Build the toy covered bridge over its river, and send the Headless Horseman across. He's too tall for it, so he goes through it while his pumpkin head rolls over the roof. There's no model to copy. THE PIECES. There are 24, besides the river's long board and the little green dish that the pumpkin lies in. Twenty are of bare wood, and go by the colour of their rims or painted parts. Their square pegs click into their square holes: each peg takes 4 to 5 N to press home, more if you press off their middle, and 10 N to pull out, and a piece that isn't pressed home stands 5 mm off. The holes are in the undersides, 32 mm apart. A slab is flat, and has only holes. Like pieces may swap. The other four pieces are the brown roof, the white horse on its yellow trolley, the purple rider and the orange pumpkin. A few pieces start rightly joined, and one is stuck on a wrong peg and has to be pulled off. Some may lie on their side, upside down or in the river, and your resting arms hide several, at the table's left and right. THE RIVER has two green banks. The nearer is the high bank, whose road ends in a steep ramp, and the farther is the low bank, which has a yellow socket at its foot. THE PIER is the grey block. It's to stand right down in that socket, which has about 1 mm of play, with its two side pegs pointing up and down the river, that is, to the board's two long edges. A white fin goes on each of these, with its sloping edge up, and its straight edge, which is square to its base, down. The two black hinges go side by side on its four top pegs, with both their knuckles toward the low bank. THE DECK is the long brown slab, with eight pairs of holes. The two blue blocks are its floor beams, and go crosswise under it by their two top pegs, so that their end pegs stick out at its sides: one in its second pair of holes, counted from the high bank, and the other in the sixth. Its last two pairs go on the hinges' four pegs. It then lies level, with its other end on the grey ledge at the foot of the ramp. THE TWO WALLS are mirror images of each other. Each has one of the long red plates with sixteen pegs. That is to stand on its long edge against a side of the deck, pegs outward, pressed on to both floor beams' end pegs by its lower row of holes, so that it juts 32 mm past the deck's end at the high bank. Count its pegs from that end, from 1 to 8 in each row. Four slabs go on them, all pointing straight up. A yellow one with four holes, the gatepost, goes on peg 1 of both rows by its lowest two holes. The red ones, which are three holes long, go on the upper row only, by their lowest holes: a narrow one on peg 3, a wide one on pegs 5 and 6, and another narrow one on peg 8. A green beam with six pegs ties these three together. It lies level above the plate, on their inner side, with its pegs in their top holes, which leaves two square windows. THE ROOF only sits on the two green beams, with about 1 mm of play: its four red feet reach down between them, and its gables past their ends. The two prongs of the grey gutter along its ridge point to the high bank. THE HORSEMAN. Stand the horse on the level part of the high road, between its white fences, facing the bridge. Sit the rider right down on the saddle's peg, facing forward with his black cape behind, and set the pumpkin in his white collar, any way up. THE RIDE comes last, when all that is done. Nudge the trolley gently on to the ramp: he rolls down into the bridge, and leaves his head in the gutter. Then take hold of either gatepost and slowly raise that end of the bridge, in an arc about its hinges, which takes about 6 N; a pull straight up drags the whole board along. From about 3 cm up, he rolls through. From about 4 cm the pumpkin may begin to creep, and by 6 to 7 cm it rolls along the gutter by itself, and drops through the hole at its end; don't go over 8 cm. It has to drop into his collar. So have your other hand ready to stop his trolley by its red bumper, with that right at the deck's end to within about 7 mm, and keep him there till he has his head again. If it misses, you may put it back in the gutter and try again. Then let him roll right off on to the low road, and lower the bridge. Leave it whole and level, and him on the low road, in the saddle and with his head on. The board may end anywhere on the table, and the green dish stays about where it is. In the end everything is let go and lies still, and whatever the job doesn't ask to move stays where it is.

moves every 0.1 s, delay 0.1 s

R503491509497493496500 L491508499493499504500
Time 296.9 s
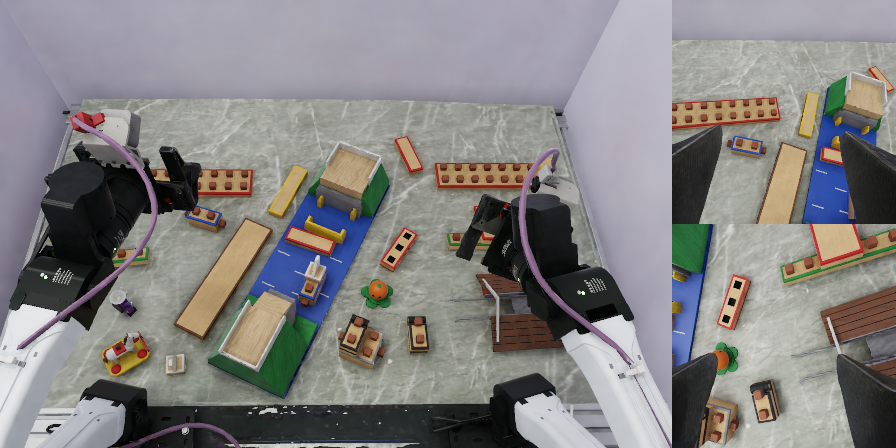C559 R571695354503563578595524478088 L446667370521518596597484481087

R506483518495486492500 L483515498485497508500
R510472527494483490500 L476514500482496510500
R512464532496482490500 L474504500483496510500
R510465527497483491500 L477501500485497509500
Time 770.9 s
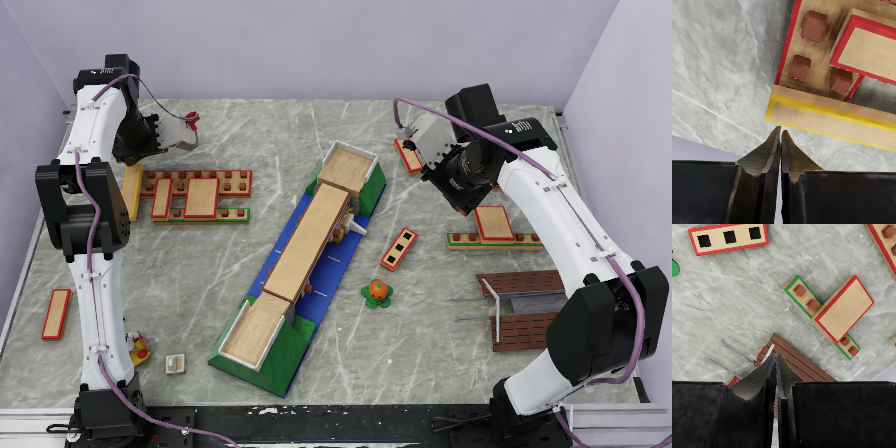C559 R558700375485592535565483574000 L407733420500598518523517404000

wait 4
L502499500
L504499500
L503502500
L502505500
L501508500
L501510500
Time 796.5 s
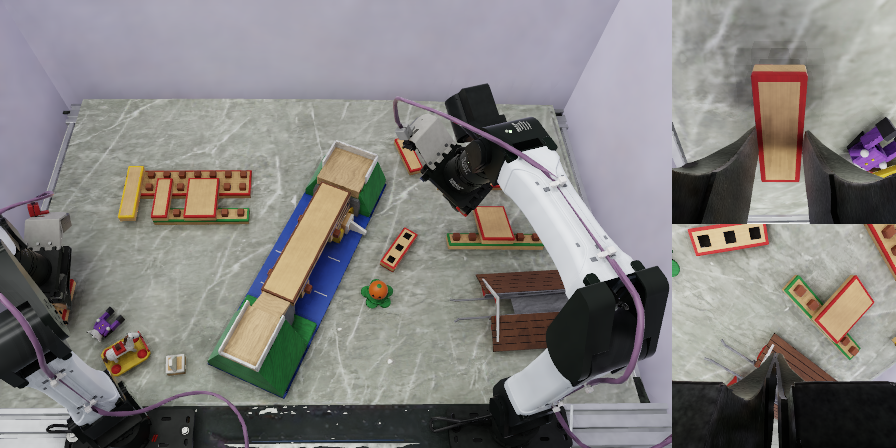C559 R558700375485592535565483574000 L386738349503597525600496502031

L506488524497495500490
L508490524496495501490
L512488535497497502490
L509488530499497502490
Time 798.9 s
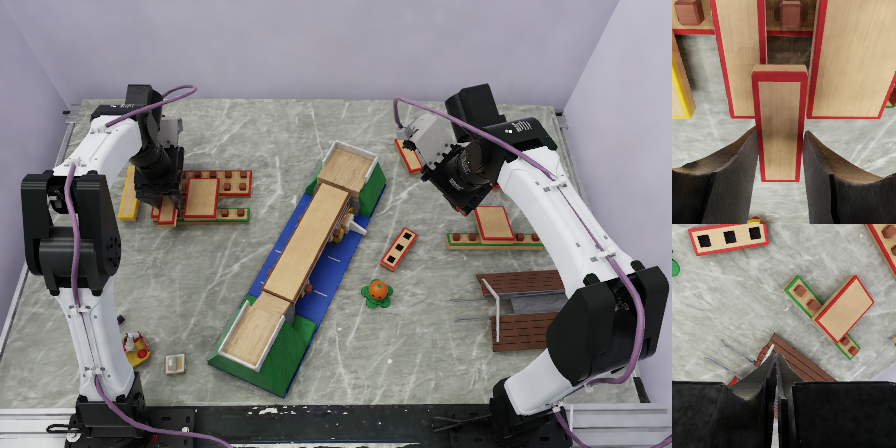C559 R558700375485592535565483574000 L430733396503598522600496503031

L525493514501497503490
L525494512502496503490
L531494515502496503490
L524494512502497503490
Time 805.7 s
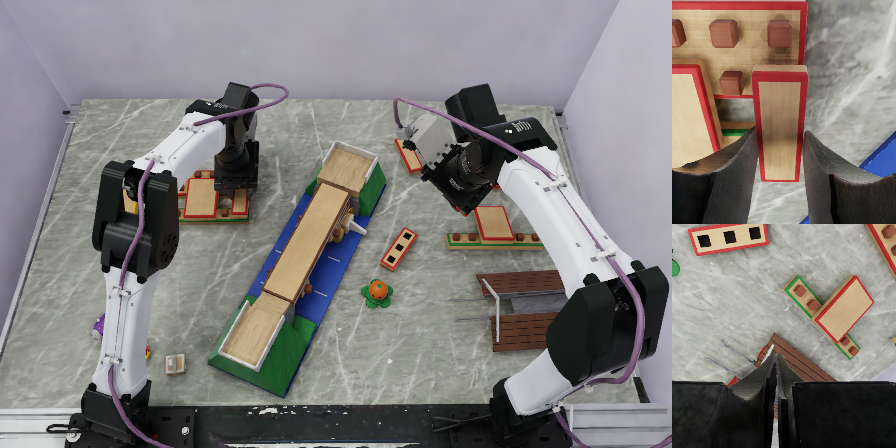C559 R558700375485592535565483574000 L460739405501597526600498501031

L500504500
L500504500
L500503500
L500502500
hold
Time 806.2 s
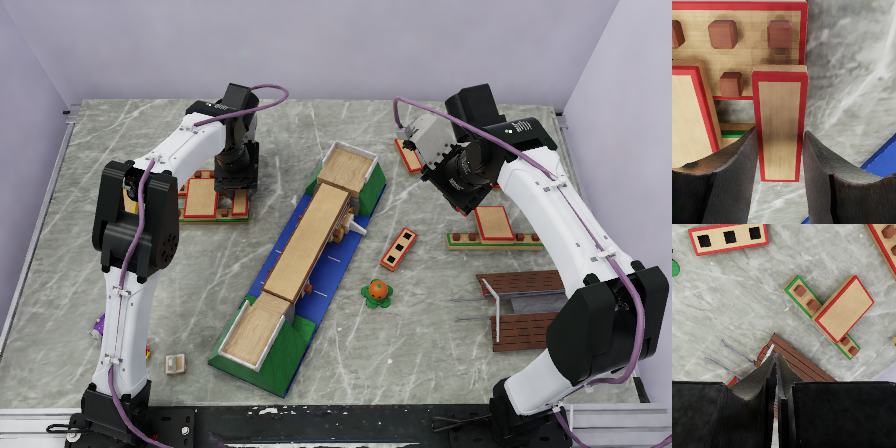C559 R558700375485592535565483574000 L460740405501597526600498501031

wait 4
L499507496497500501490
L498516493495500501490
L497522491494500501490
L497524491494500501490
L497529489493500501490
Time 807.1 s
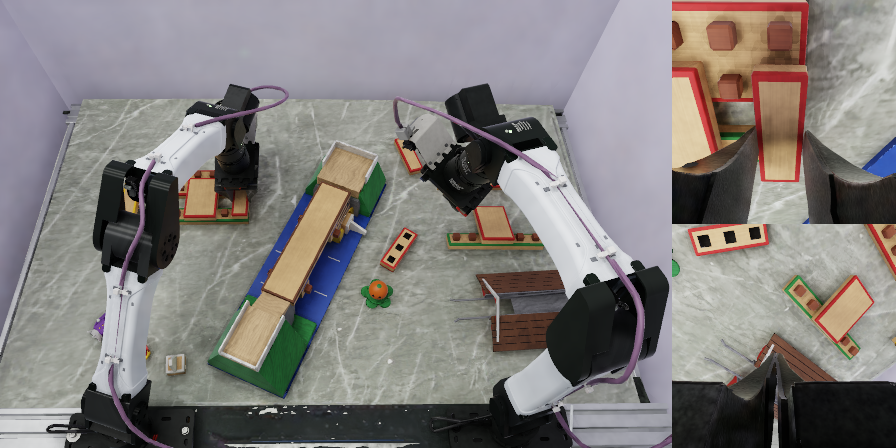C559 R558700375485592535565483574000 L460741405501597525600498501031

L496532487492500502490
L496534486491500502490
L495536484490500502490
L495537483489500502490
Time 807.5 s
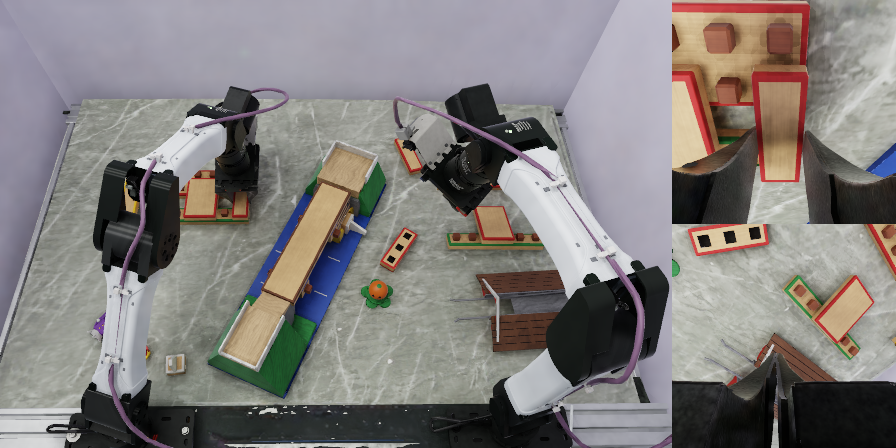C559 R558700375485592535565483574000 L460742405501597525600498501031

L495539481488500503490
L494540481488500503490
L494540481488500503490
L494539481488500503490
L494539481488500503490
L494539481488500503490
L494538481488500503490
L494538480488500503490
L495538480488500503490
L494538480488500503490
L494538480488500503490
L494537480488500503490
L494537480488500503490
L494537480488500503490
L494537480488500503490
L494537480488500503490
L494537480488500503490
L494537480488500503490
L500500500500500500490
hold
L500500499
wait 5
R507507504497506501540 L500501499500500500515
R513514508494513502540 L500501499500500500515
R521523513491519502540 L500501499500500500515
R526529517489523502540
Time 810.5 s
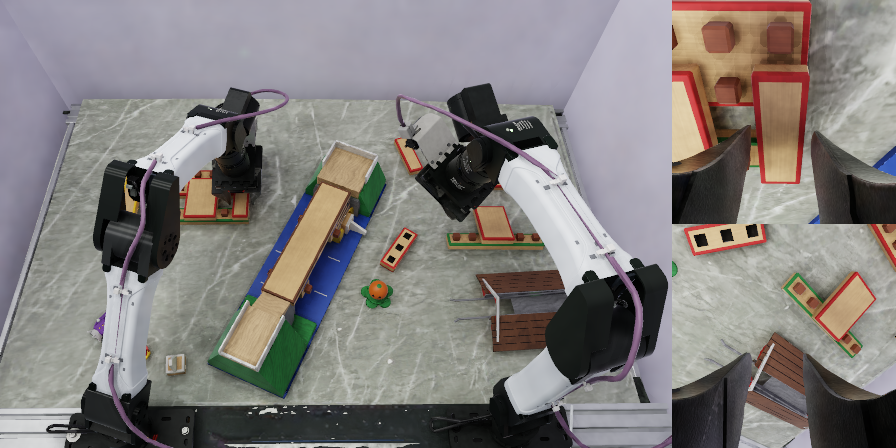C559 R561703376487594533571486569042 L460743404501597525600498502045

R527529519489525502540 L500497502
R527526520490525502531 L500497502
R527524520491525502510 L502488501
R529525519491525501500 L504480499
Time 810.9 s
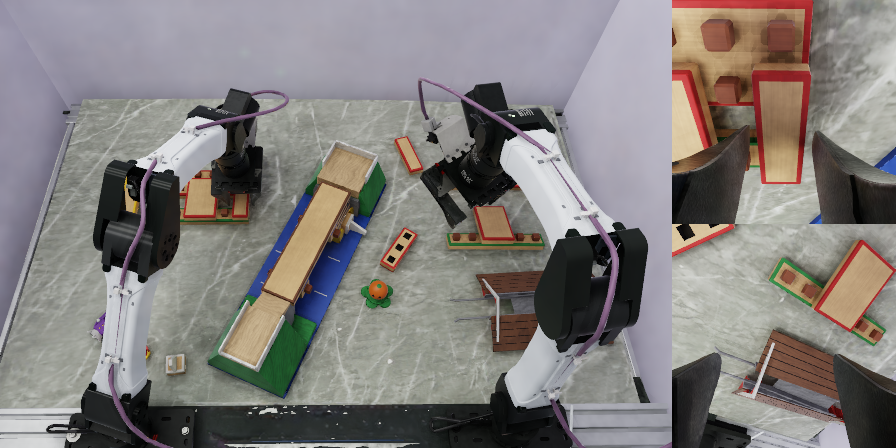C559 R569713381492597523585494552086 L460743404501597525600498502046

R529526517490526501500 L503471498
R529527516489526500500 L502464498
R529527514488526500500 L501458498
R530527512488526500500 L501455496
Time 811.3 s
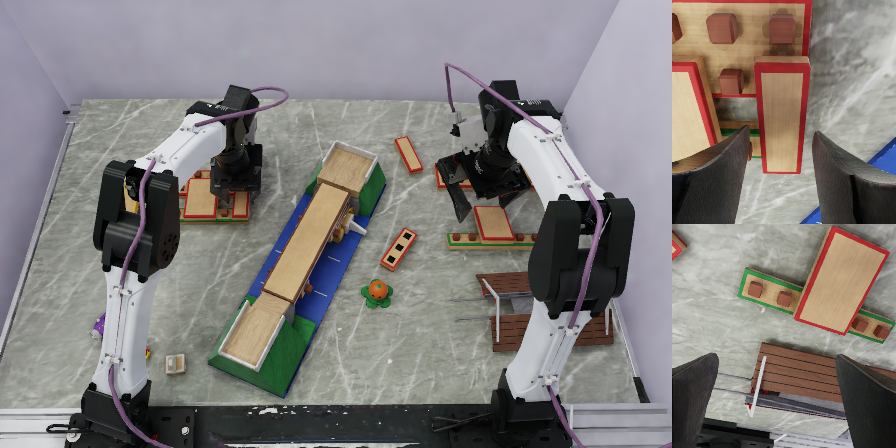C559 R577722388495599515595500531086 L460739404501597523600499502046

R522518505491519499500 L501460496
R520516505492517499500 L501465497
R517513505493515499500 L501470498
R517513509493514499500 L502472500503500499500
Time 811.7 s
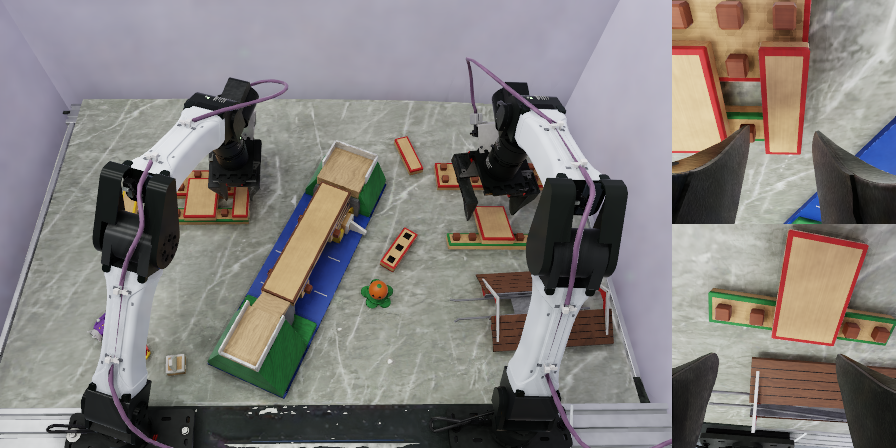C559 R583728391497600509599502515086 L460736403500598521600499502046

R517513504493512499500 L502472501504500499500
R514514499493509499500 L503472502504500499500
R510512496495507499500 L502477502504500499500
R508511497496505499500 L502483501503500499500
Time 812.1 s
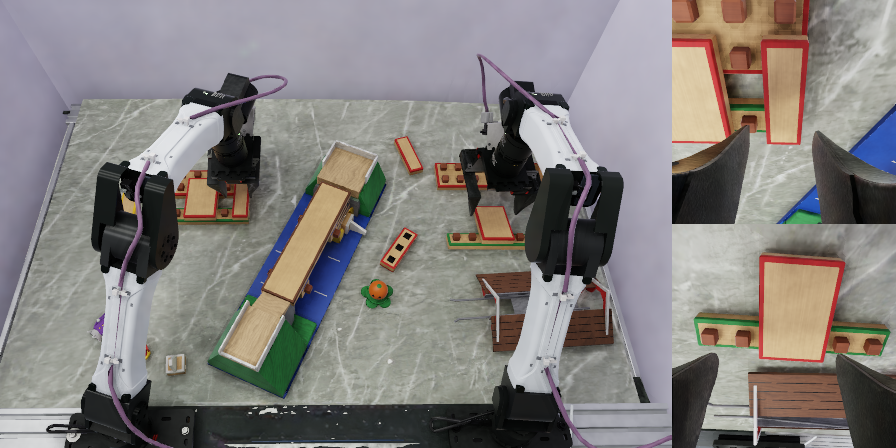C559 R586732394497600506600503506086 L460731403501597523600499501046

R508511498496504499500 L502493500
R509513499496504499500
R509514500496504499500 L501505499
R509513501497504499500 L501505499
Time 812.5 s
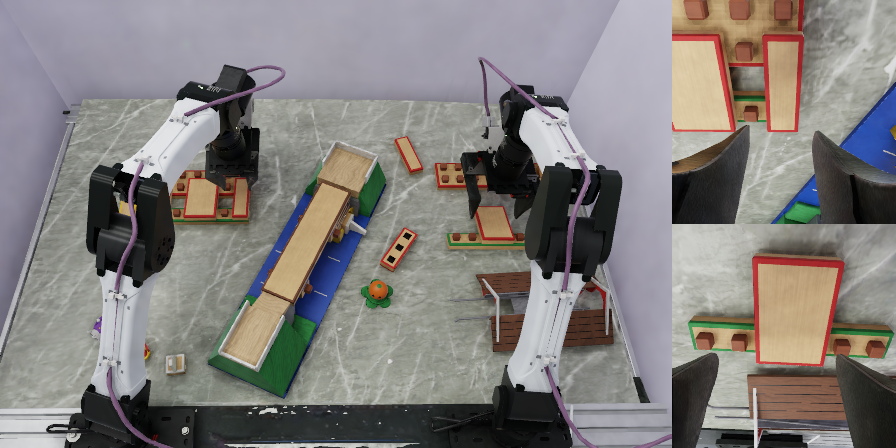C559 R587735393497600503600503504086 L460728404501597526600498501046

R508509502498504498500 L501505499
R507505503499503498500 L501505499
R506503503500503498500 L501505499
R506502502 L500505500
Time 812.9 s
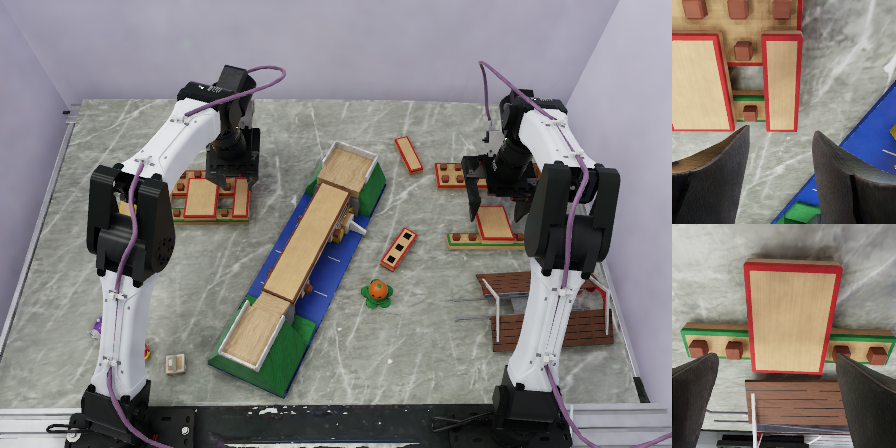C559 R588736393497600502600503503086 L461728403502597526600498501046

R506503502 L500505500
R506503501 L499505500
R505502500 L499505500
R504502500 L499504500
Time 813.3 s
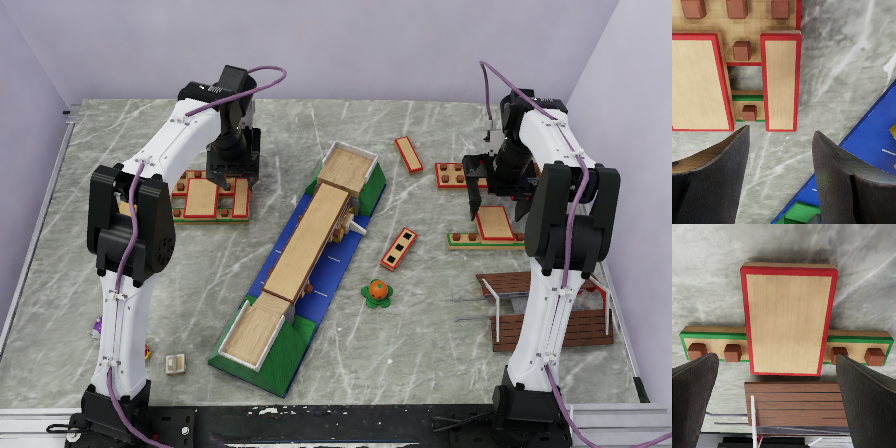C559 R589737394498600502600502501086 L461728403502597526600498501046

R502501500 L499504500
L499504500
L499504500
L500504500
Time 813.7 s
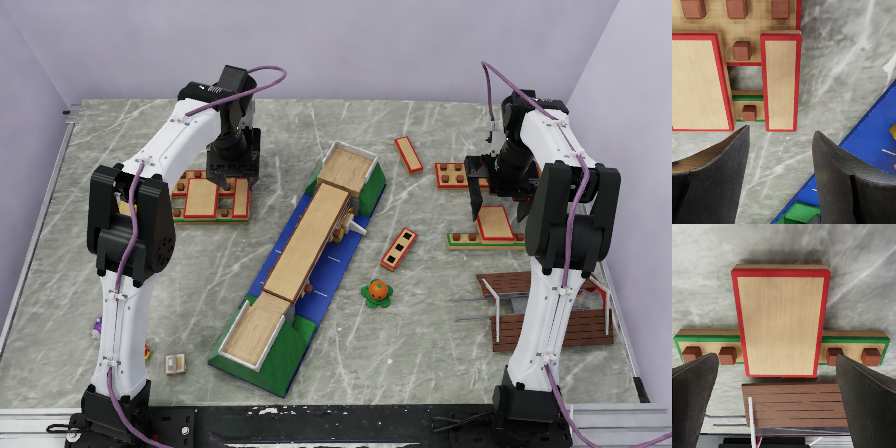C559 R589737394499600502600501501086 L461728404502597526600498501046

L500504500
L500504500
L499504499
L499504499
L499503499
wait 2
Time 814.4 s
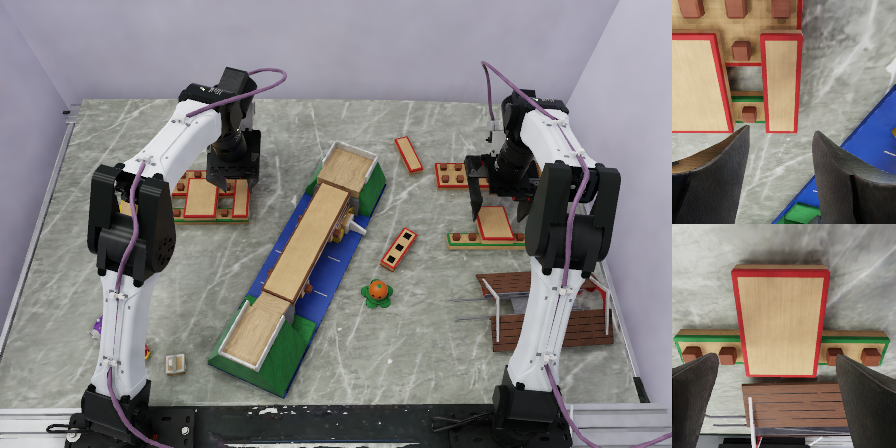C559 R589737394499600502600501501086 L460729403501597525600498501046

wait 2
R500506500
R501511500
R501515500
R501514499
R501514496
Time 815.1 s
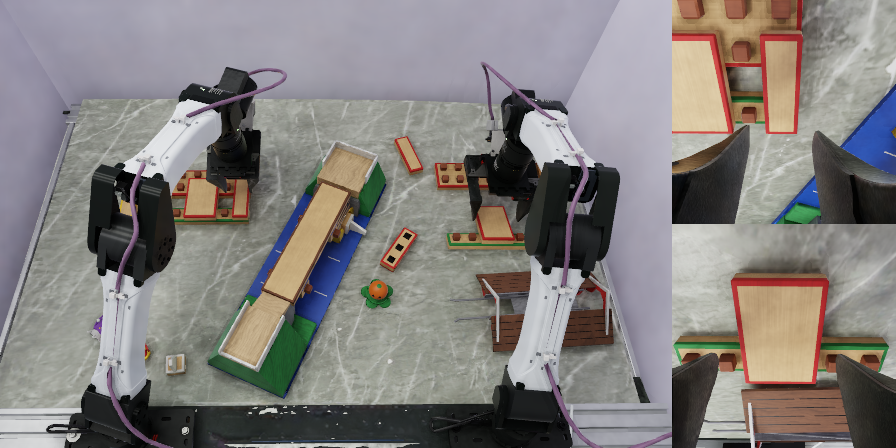C559 R589739395499600503600501501086 L461729403501597525600498501046

R501514495
R501515495
R501516495
R501517495
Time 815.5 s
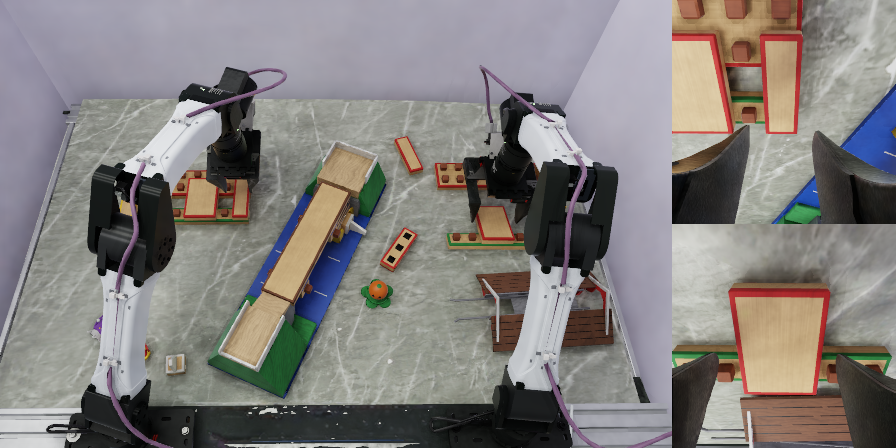C559 R589741395499600504600501500086 L461729403501597525600498501046

R501514494
R501511494
R501508495
R501507495
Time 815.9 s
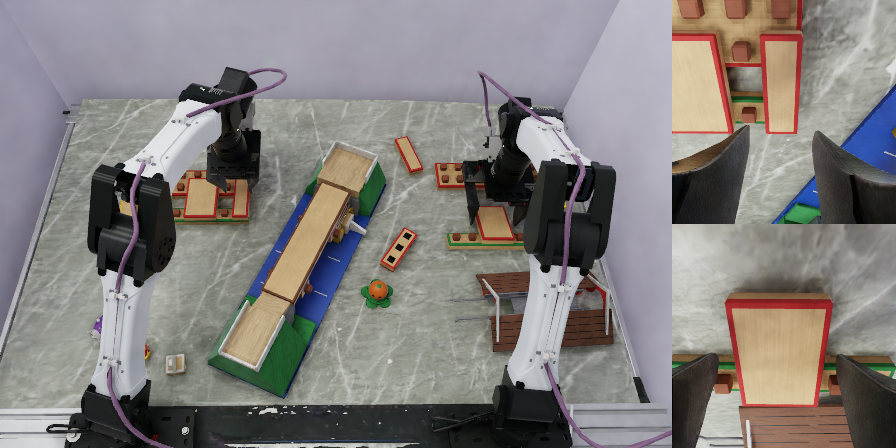C559 R589743395499600504600501500086 L461729403501597525600498501046

R501507494
R501507493
R501505494
R500503496
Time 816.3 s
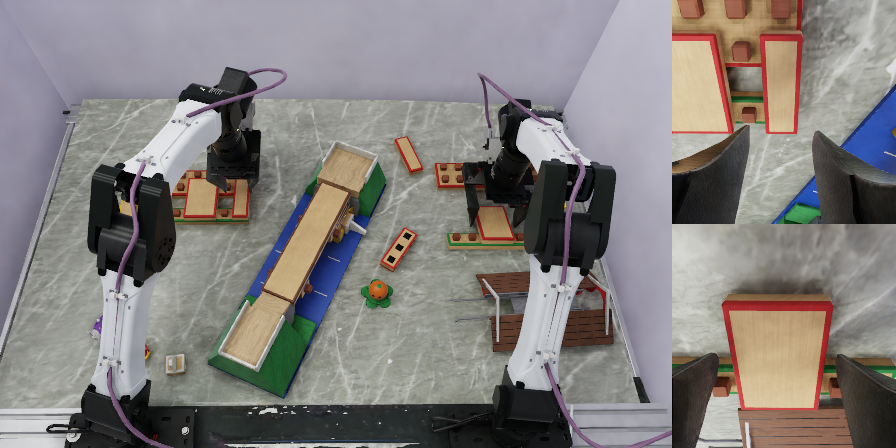C559 R590744394499600502600501500086 L461729403501597525600498501046

hold
hold
hold
R500500499500500500460
R500500500500500500460
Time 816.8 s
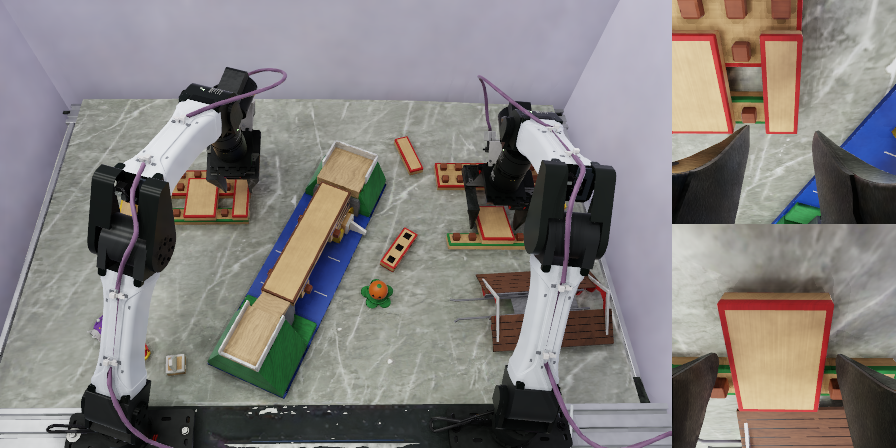C559 R590745394499600502600501500075 L461729403501597525600498501046

R500500500500500500460
R500499500500500500460
R500499500500500500460
R500499500500500500460
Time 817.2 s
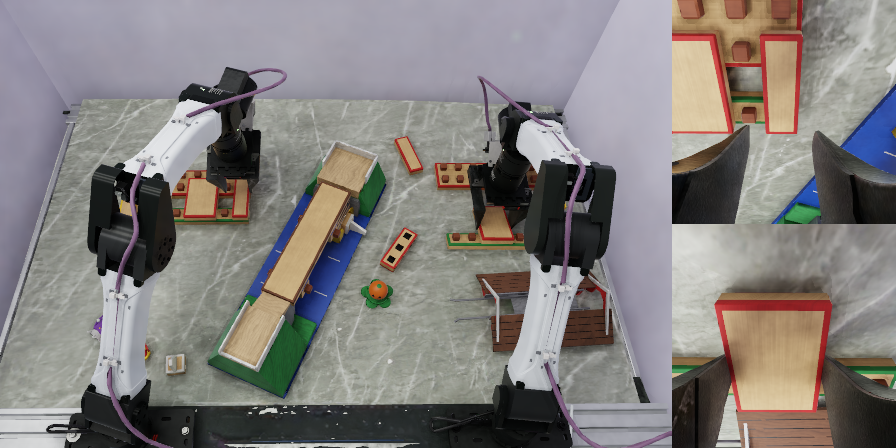C559 R590745394499600502600501500063 L461729403501597525600498501046

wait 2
R500494500
R500489500
R500483500
R500478501
R500474502
R500472503
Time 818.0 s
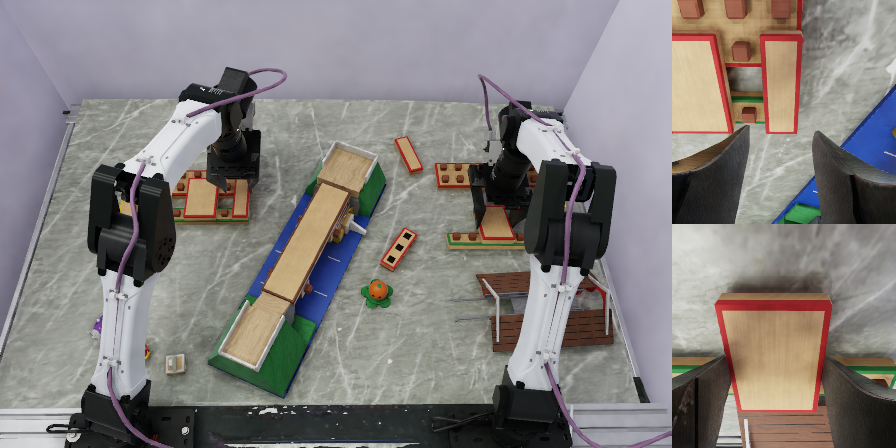C559 R590743394499600501600501500064 L461729403501597525600498501046

R500476502
R500480501
R500483501
R500484501
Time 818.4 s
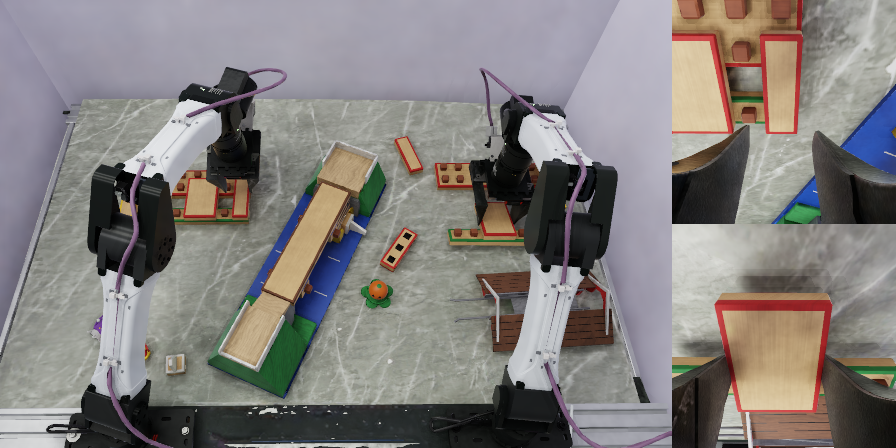C559 R590741394499600500600501500064 L461729403501597525600498501046

R500484502
R500484503
R500485504
R500487503
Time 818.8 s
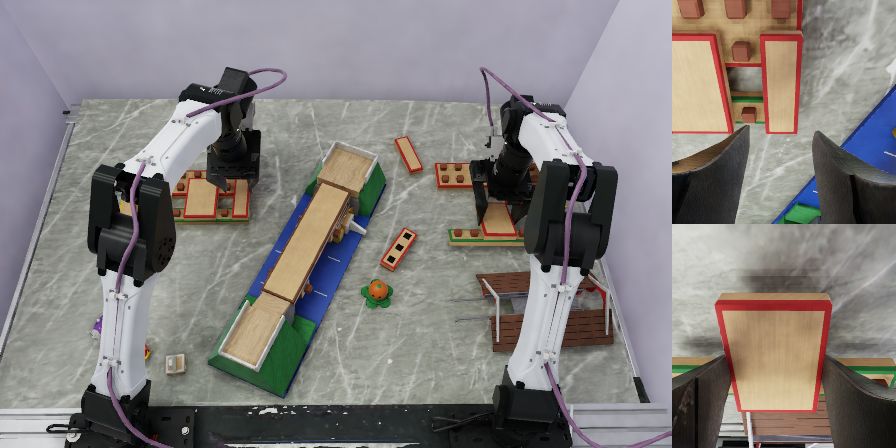C559 R590740394499600500600501500064 L461729403501597525600498501046

R500490502
R500493501
R500497501
hold
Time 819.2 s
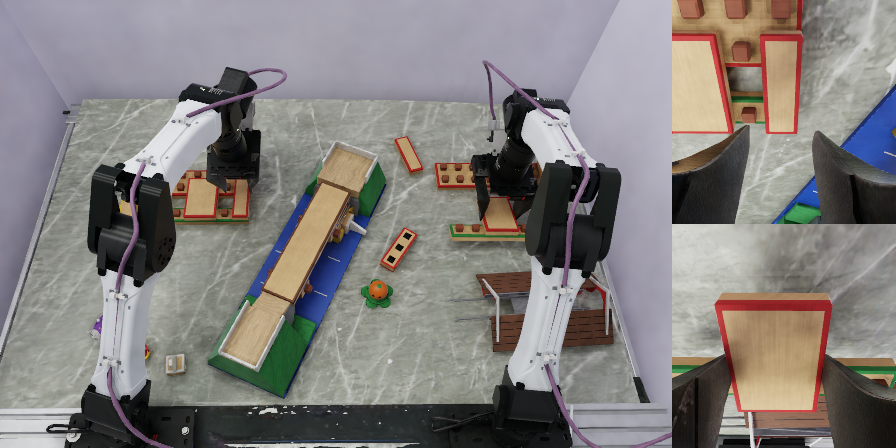C559 R590737394499600503600501500064 L461729403501597525600498501046

R500502500
R500502500
R500502500
R500503500
R500502500
R500502500
R500502500
R500502500
R500502500
R500502500
R500502499
R500502499
R500502499
R498497513504500500490
R497493527509499500490
R496492539513499500490
R496496543515499501490
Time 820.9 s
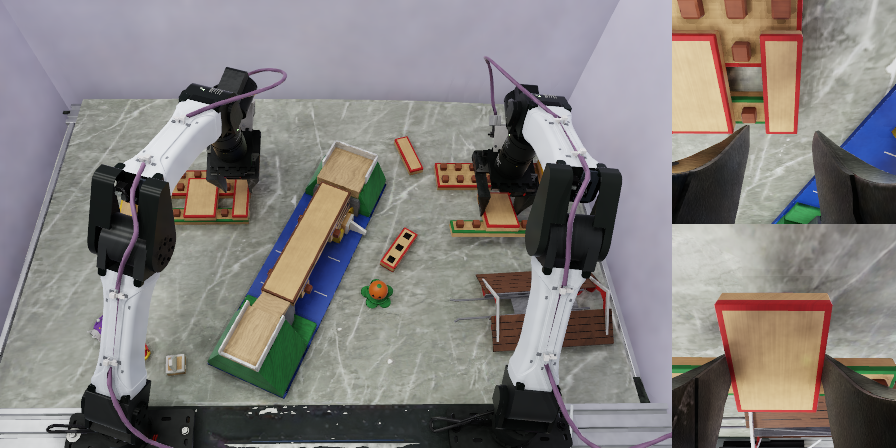C559 R590733399500600509600500500064 L461729403501597525600498501046

R495503540513499501490
R495509534510499501490
R494508531509499501490
R494506527508499502490
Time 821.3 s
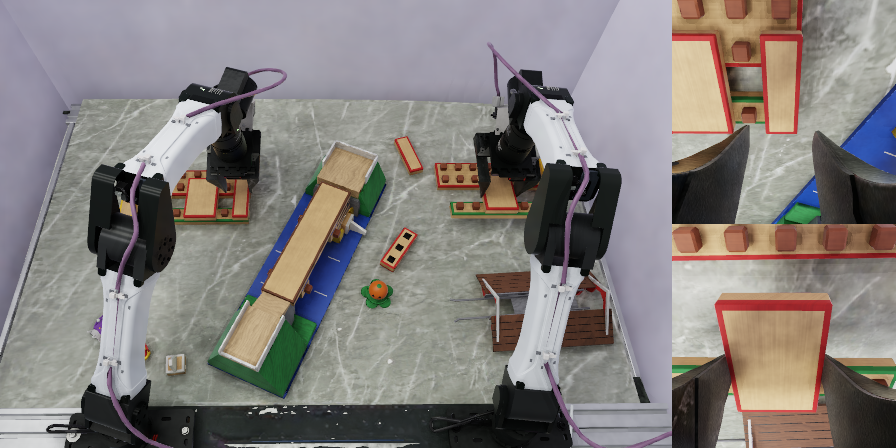C559 R591733407500598519600500500064 L461729403501597525600498501046

R493508522507499502490
R492511519506499502490
R492514517504499502490
R492517515503499502490
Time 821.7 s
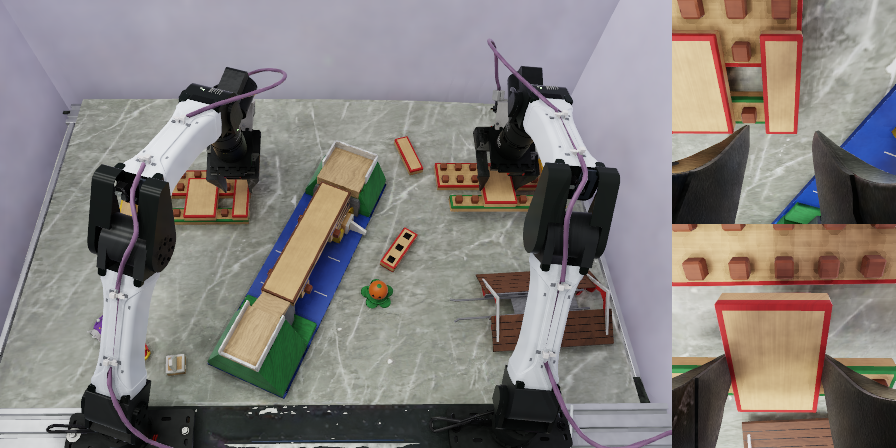C559 R591733411500597524600500500064 L461729403501597525600498501046

R492519513502499502490
R491518513503499502490
R491514512503499502490
R491512510502499502490
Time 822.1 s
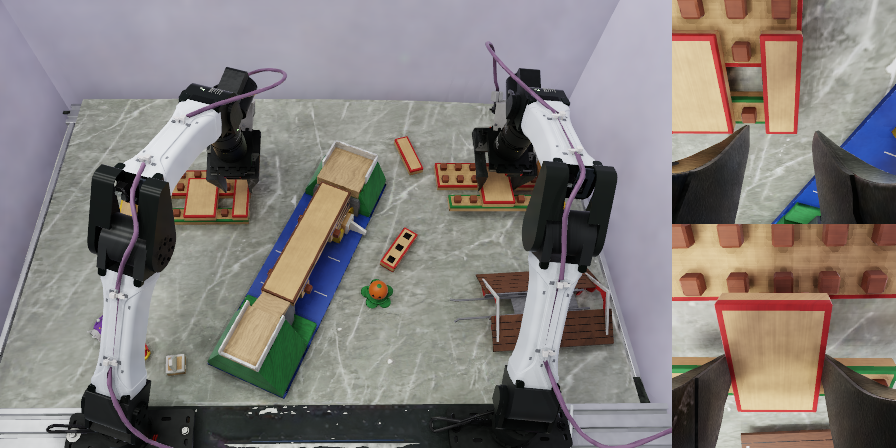C559 R591735413500597525600500500064 L460729403501597525600498501046

R491513507
R491513506
R491512506
R491511506
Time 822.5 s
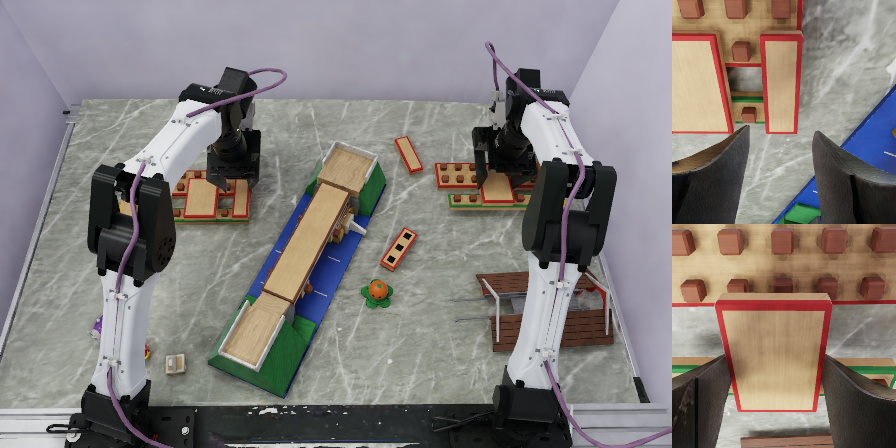C559 R591736413500597525600500500064 L460729403501597525600498501046

R492509505
R494505504
R497502502
hold
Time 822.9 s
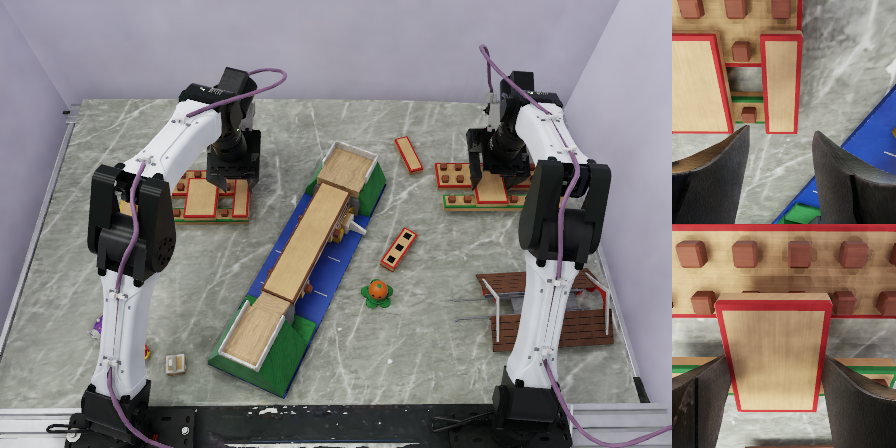C559 R589738414498597525600501501064 L460729403501597525600498501046

hold
hold
R501501498
R501501498
R501501498
R501501498
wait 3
R500502499
R500504500
R500504500
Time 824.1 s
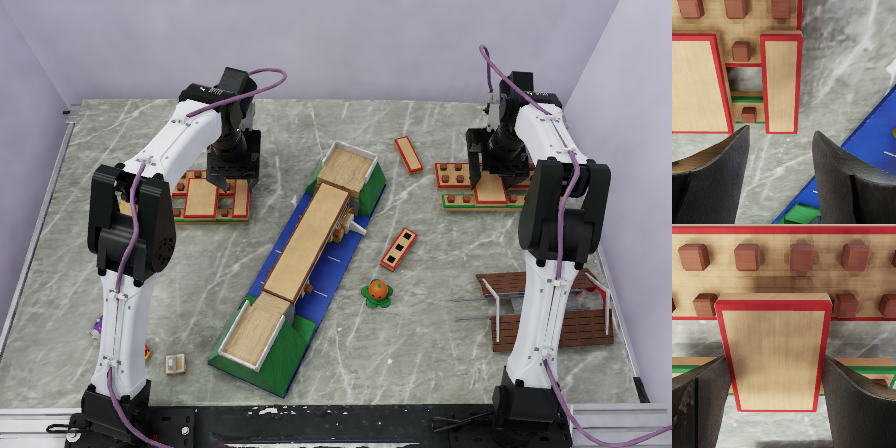C559 R588739414498597525600502501064 L460729403501597525600498501046

R500503501
R500502502
R500502502
R500501502
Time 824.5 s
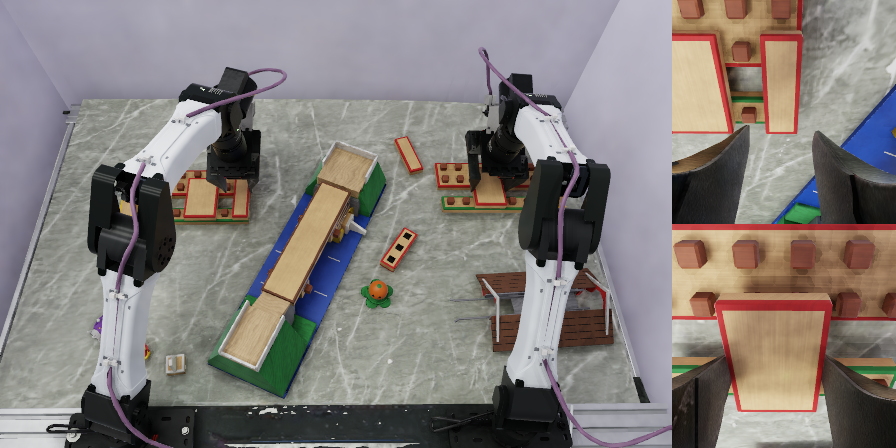C559 R588739414498597525600502501064 L460729403501597525600498501046

R500501502
R500501502
hold
hold
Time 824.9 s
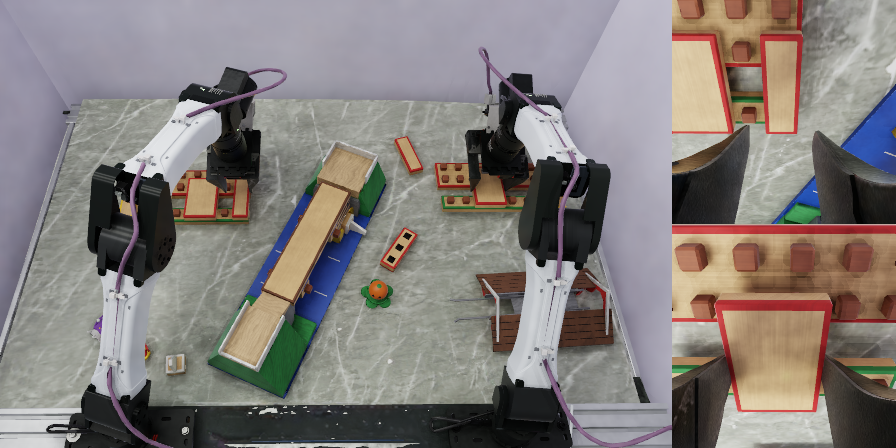C559 R588740414498597525600502501064 L460729403501597525600498501046

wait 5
R500499501
hold
hold
R500498501
R500498501
R500498501
R500498501
R500498501
R500498501
R500498501
R500498501
R500498501
R500498501
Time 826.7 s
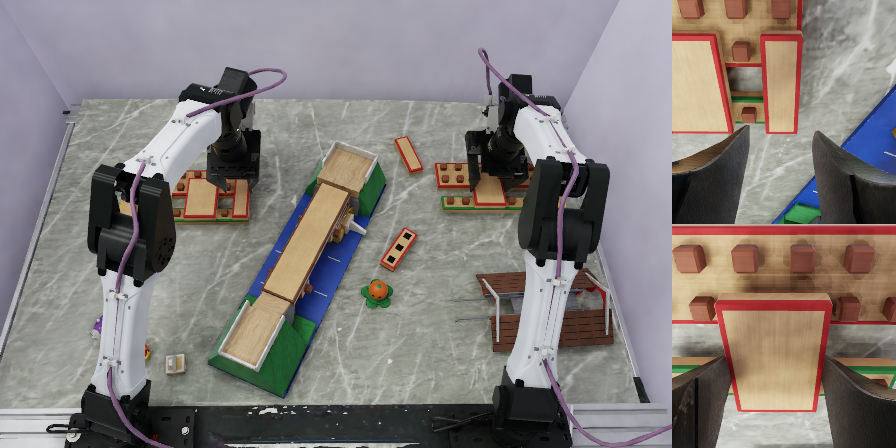C559 R588740415498597525600502501064 L460729403501597525600498501046

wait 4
R500501499
R500502499
R500503499
R500504499
R500505499
R499506499
R500507499
R500508499
R500508499
R500508499
R500508499
R500508498
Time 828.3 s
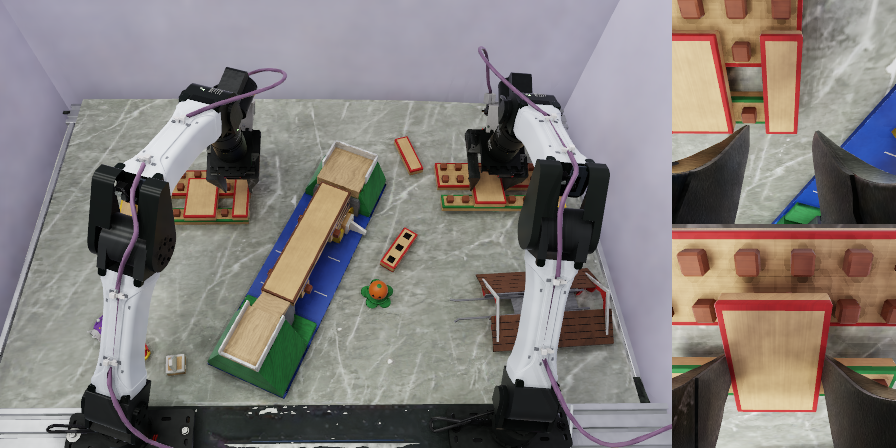C559 R588740415498597526600502501064 L460729403501597525600498501046

R500508498
R500506497
R500505498
R500505497
